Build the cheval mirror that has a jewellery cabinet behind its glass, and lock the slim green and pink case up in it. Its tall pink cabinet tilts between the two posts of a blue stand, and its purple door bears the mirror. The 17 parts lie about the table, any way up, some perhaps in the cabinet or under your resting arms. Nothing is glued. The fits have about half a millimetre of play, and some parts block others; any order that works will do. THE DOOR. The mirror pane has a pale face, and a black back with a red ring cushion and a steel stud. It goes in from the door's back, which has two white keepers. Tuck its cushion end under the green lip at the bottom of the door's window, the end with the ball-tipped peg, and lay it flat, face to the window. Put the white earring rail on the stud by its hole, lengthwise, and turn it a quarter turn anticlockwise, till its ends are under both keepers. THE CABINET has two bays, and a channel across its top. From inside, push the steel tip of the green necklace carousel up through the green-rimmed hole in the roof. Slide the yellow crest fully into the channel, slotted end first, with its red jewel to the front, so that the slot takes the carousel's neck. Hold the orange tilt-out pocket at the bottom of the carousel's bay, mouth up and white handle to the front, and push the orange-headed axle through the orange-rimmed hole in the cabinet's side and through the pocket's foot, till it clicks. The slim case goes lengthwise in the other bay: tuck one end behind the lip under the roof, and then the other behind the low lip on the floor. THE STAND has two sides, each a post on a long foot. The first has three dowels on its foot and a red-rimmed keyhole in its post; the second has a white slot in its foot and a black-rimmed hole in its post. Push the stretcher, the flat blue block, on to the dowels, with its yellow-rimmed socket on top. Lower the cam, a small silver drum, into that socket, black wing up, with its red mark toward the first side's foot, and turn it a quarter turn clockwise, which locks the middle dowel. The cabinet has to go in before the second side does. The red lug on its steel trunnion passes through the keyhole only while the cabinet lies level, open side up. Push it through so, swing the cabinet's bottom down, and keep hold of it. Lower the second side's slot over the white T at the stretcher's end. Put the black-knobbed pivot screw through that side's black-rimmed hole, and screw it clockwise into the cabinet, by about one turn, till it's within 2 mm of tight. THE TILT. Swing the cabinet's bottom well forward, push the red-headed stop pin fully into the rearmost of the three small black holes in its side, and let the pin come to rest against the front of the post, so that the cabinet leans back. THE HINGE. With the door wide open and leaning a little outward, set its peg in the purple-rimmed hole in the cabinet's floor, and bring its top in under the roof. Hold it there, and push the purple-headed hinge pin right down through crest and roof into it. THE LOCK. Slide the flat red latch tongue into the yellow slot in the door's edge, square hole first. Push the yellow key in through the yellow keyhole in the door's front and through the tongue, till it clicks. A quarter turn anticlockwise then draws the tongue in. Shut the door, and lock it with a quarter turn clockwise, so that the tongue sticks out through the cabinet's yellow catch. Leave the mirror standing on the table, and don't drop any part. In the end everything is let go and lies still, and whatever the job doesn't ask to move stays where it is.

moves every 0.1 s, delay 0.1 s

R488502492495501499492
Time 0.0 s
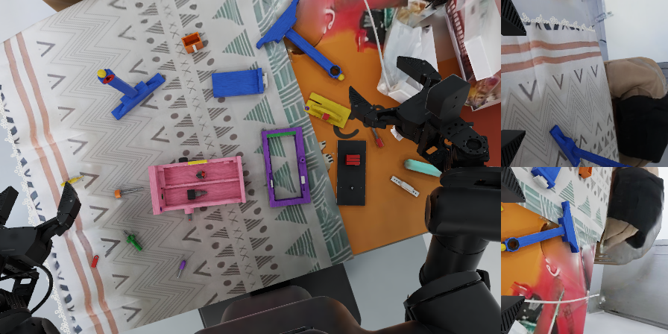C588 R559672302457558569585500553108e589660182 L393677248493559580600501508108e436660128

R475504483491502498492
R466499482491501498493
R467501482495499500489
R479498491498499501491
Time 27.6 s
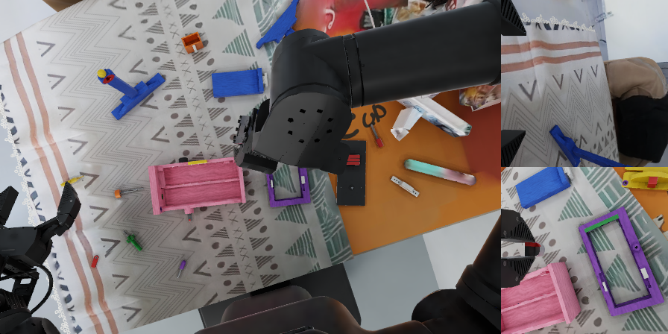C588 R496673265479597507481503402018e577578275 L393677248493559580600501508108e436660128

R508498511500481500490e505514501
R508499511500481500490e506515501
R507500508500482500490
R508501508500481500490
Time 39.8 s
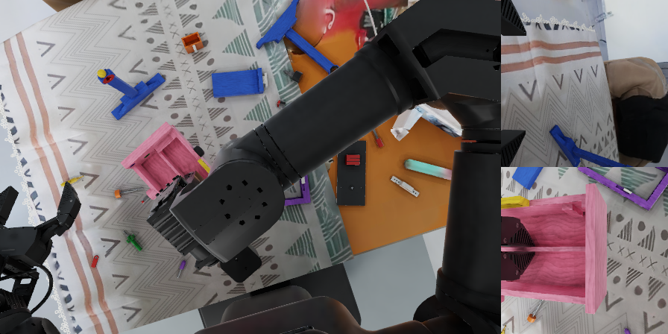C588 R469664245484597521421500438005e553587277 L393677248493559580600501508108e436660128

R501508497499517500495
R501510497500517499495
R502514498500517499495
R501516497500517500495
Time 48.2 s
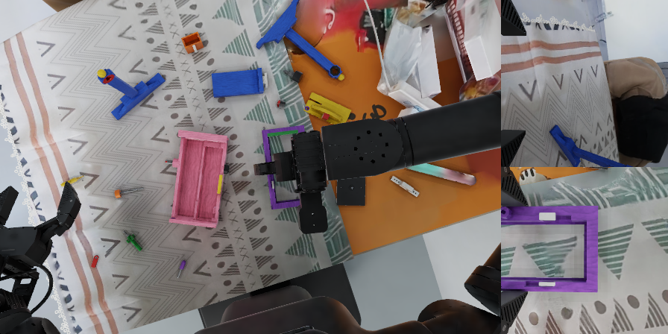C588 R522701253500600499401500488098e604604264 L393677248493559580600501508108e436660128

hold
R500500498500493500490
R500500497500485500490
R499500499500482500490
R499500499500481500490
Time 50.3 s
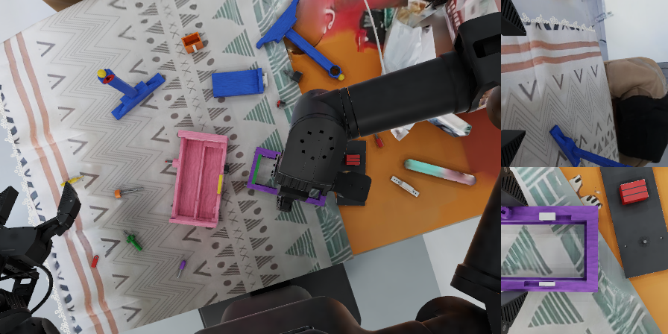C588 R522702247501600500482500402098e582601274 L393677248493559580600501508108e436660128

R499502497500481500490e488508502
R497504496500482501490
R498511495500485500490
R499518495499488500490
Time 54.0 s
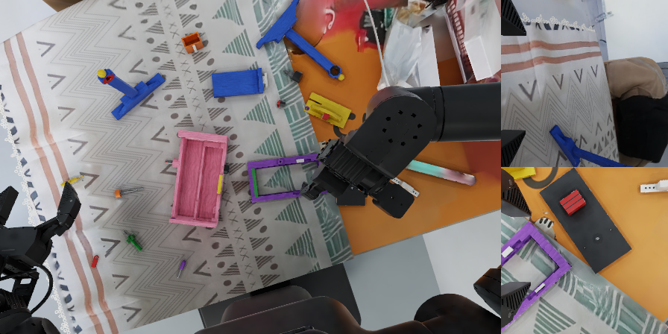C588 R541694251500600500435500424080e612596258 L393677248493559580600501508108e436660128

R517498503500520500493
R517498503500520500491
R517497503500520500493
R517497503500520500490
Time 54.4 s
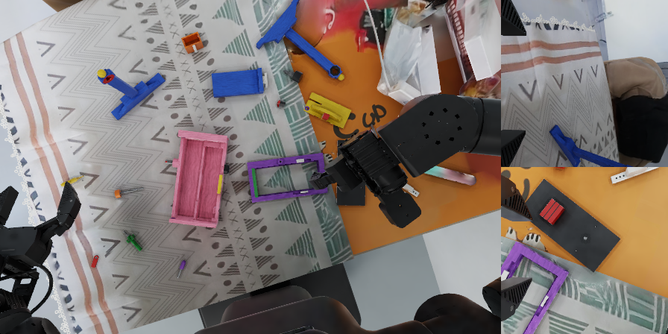C588 R548693253500600501416501445070e622597247 L393677248493559580600501508108e436660128

R517498503500520500493
R517498503499520500491
R517498503499520501493
R510499502500511501500
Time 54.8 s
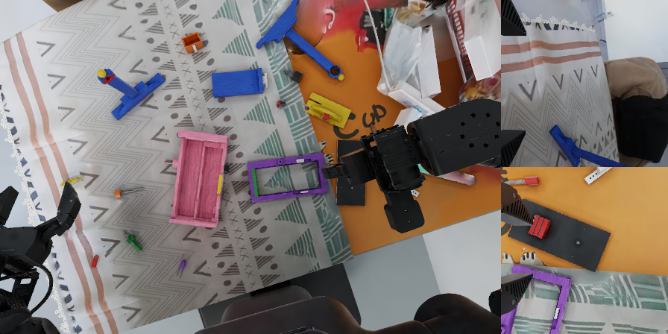C588 R555692254500600500404500471060e629597236 L393677248493559580600501508108e436660128

R509499501500510500493
R509499502500512500495
R510499502500512500500
R506499501500507500500
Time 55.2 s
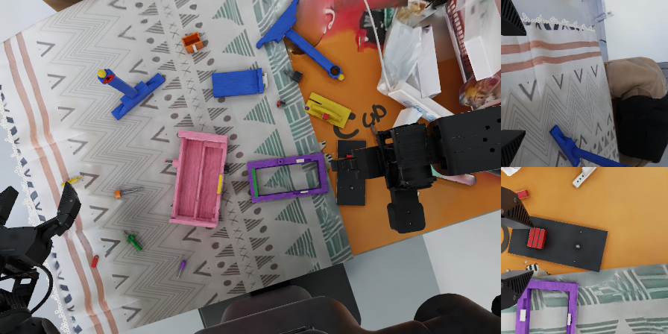C588 R558691255500600501401500485054e632598229 L393677248493559580600501508108e436660128

R505499500500506500494
R505499501500507500494e503495493
R506499501499508500500e503494493
R507500500499508500500
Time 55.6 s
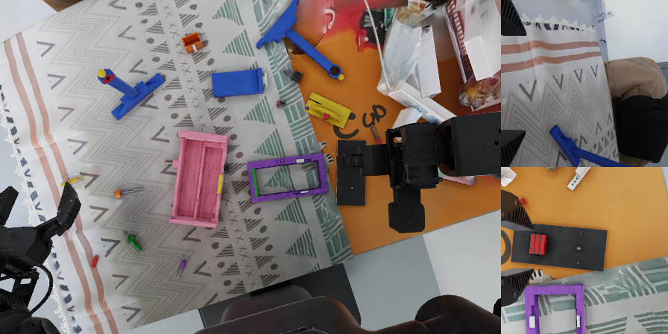C588 R560690256500600500400500495049e633597225 L393677248493559580600501508108e436660128

R507500501500508500500
R504500500500505500500
hold
hold
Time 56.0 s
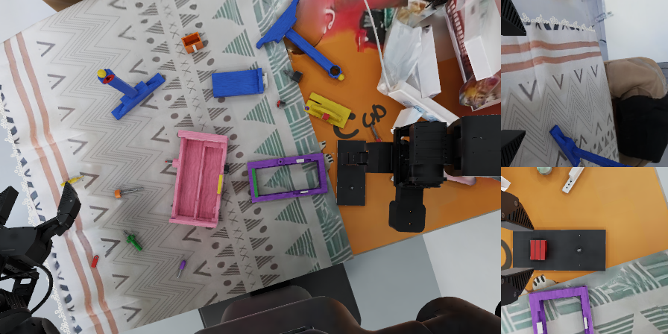C588 R562690256500600501400500502048e634597222 L393677248493559580600501508108e436660128

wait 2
R500514500
R500528500
R501529498
R501524497
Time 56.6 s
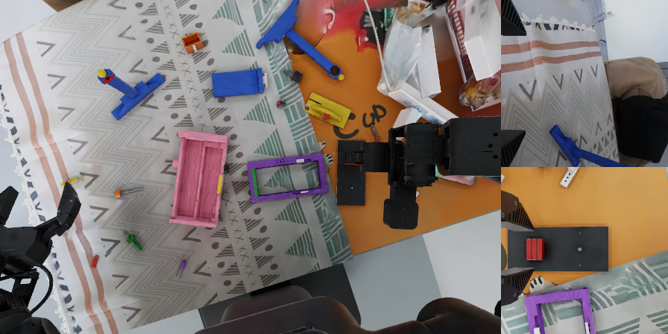C588 R562698256500600501400500502048e633597225 L393677248493559580600501508108e436660128

R500519498
R500516498
R500509499
R500504500
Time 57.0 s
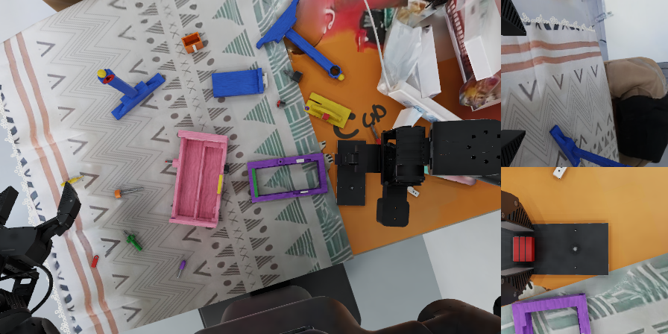C588 R562704256500600500400500502048e632598228 L393677248493559580600501508108e436660128

R500501501500500500460
R500501500500500500460
R500501500500500500461
R500501500500500500469
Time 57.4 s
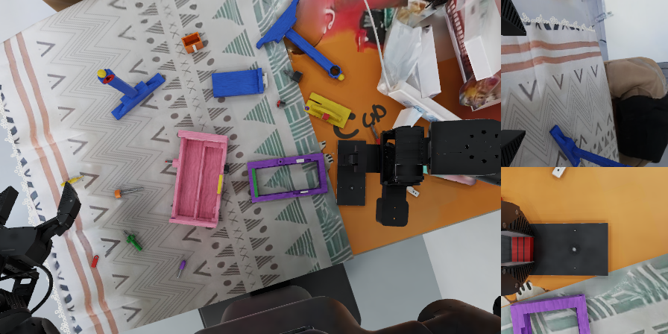C588 R562704256500600500400500502032e632598228 L393677248493559580600501508108e436660128

R500501500500500500468
R500501500500500500468
R500492500
R500483500
R499477502
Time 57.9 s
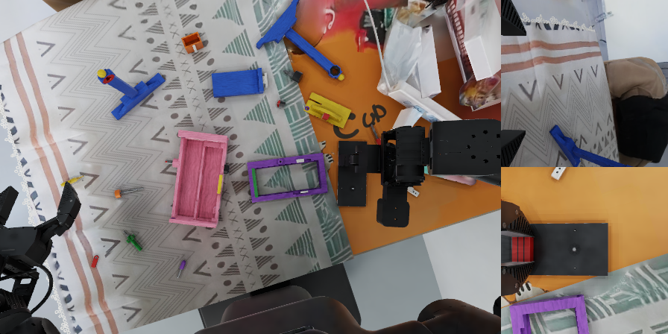C588 R563701255501600499400501503032e633598227 L393677248493559580600501508108e436660128

R498477503
R499486503
R499494503
R500498501
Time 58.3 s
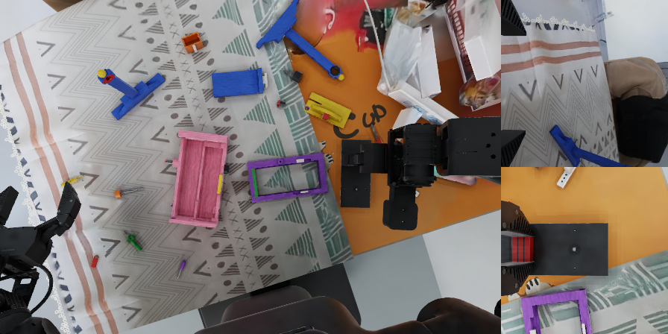C588 R562696256500600500400500503032e634597224 L393677248493559580600501508108e436660128

R500498501
R500498501
R499498501
R499498501
R499498501
R499498501
R499498501
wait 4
R492496499499491499490
R484491497498483499490
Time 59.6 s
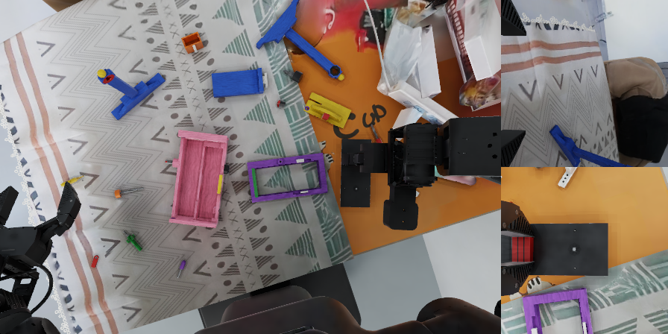C588 R561695255501600499400501498032e632597227 L393677248493559580600501508108e436660128

R479490499498480499490
R480491500498481498490
R480493500499480498490
R480494499499480499490
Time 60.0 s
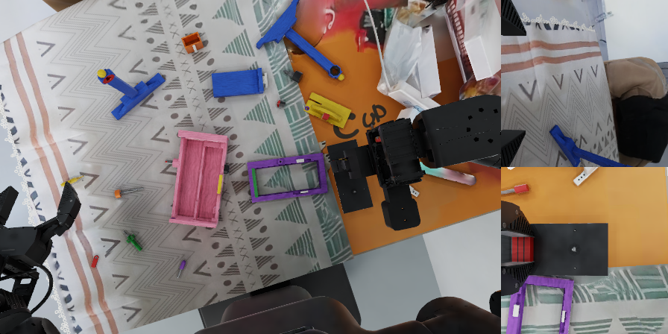C588 R553691254504600497405503470032e627598239 L393677248493559580600501508108e436660128

R480495498499480498490
R481496498499480498490
R481497497499480498490
R481498498499481498490
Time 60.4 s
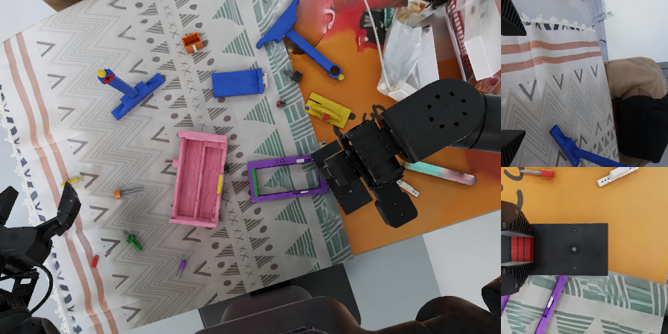C588 R546689253508600496417504444032e617598252 L393677248493559580600501508108e436660128

R481499497499480498490e470508528
R482499497499480498490e469509526
R480501494499480498490
R481502496500480498490
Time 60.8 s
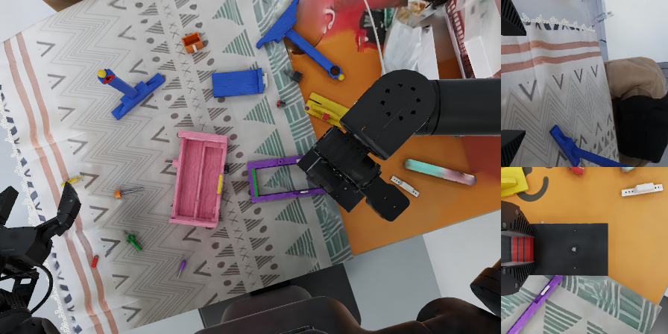C588 R539689251511599498437506423032e605600263 L393677248493559580600501508108e436660128

R481502495500480498490
R482503496500481497490
R481504495500480497490
R481505495500480497490
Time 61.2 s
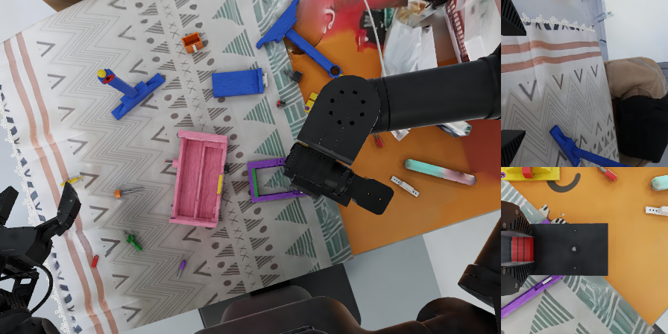C588 R531690249515599502461507408032e590601271 L393677248493559580600501508108e436660128

R481506495500480498490
R481506495501480498490
R482508493501481498490e457499509
R484509494501484498490e461498506
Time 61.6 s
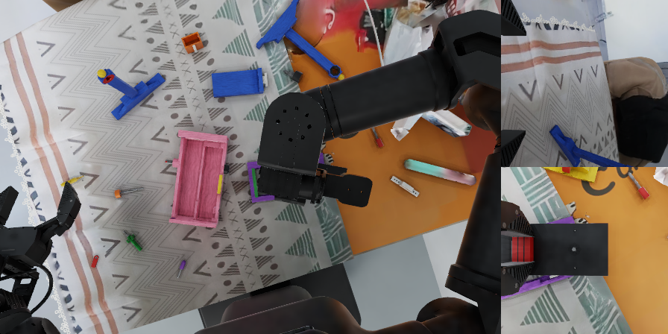C588 R523692247516598507489509401032e574602276 L393677248493559580600501508108e436660128

R488507497501488498490
R491506497500491498490
R493506497500492499490
R494506497500493499490
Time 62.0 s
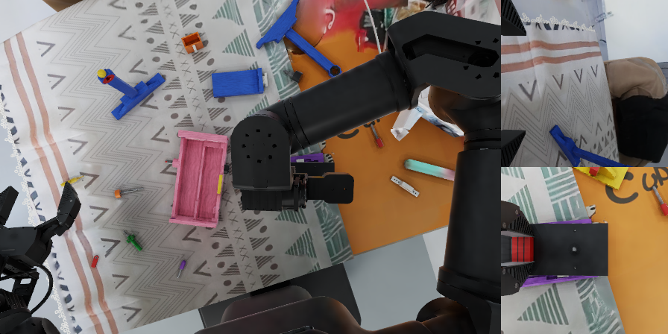C588 R519694246517598510504510401032e563602277 L393677248493559580600501508108e436660128

R495505496500495499490
R495505497500495499490
R496506498501494499490
R495506497501495499490
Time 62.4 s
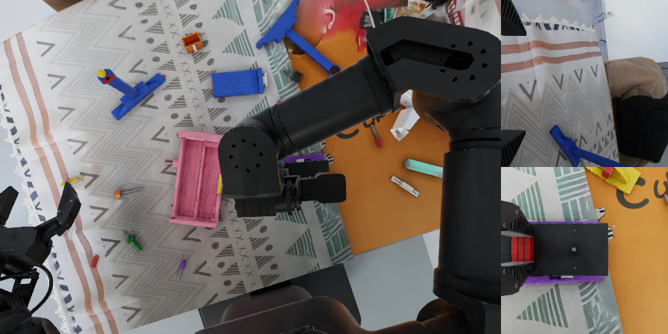C588 R517695245517598512511510401032e559603277 L393677248493559580600501508108e436660128

R497504498500497499490e491497500
Re496496500
hold
hold
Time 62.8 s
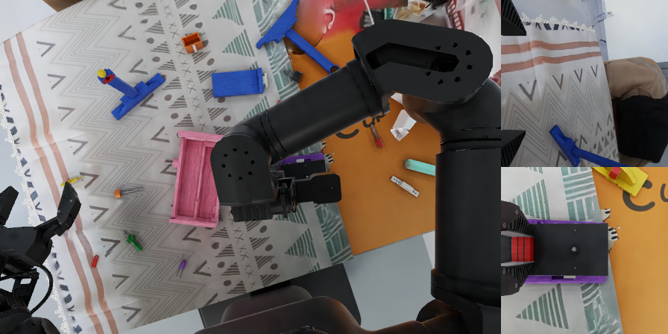C588 R516696244517598513514510401032e556603277 L393677248493559580600501508108e436660128

hold
R501504500
R501507500
R501509499
R501509499
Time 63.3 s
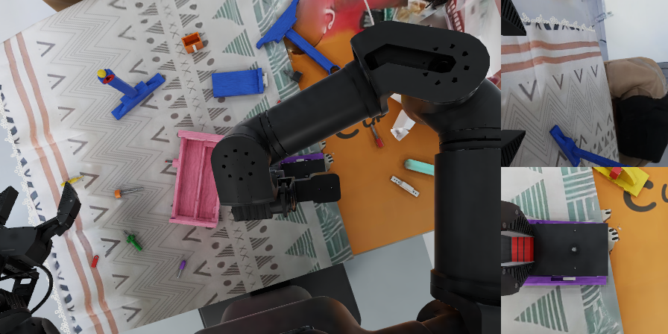C588 R516698245517598513514511402032e556604277 L393677248493559580600501508108e436660128

R500506497
R500503495
R500503496498500500490
R500504498495501500490
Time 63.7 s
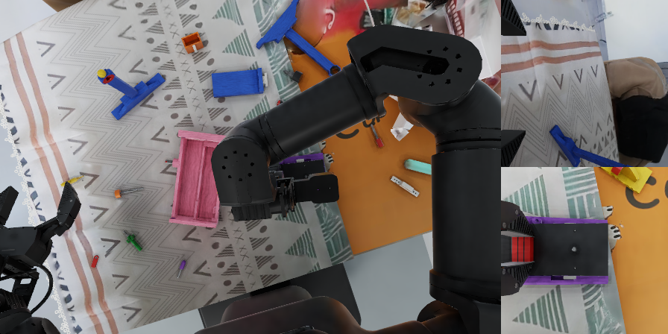C588 R516700244517598512515510402032e556606276 L393677248493559580600501508108e436660128

R499504500493502501490
R499504501493502501490e506501500
R497503500496501501490e500497501
R495501501
